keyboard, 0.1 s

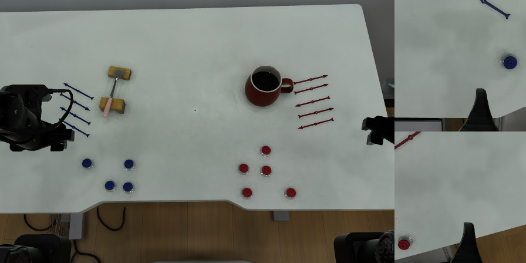R 380 691 235, 2 100 8, 96 0 -28, 51. L -312 702 239, -1 99 12, 100 1 1, 51. Camera 855, -1 94 35, 100 1 0

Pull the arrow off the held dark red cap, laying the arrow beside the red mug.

L> a6 r1 s1 q2
